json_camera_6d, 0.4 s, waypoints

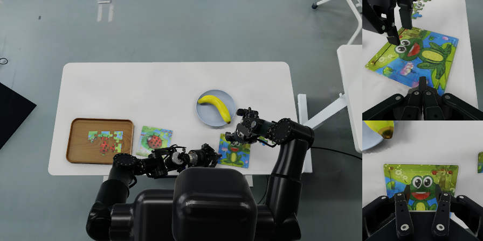R 263 100 1293, 0 32 95, 99 14 -5, 48. L 177 167 1293, 79 1 62, 23 92 -31, 0. Camera 1296, 0 -32 -95
{"right": {"position": [0.263, 0.100, 1.293], "rotation": [0.149, -0.937, 0.317, 0.989, 0.142, -0.045], "gripper": 0.048}, "left": {"position": [0.177, 0.167, 1.293], "rotation": [0.573, -0.391, -0.720, 0.232, 0.920, -0.315], "gripper": 0.000}}

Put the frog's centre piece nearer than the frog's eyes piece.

{"right": {"position": [0.259, 0.105, 1.304], "rotation": [0.148, -0.937, 0.315, 0.989, 0.140, -0.048], "gripper": 0.047}, "left": {"position": [0.169, 0.169, 1.302], "rotation": [0.592, -0.396, -0.702, 0.240, 0.918, -0.316], "gripper": 0.000}}
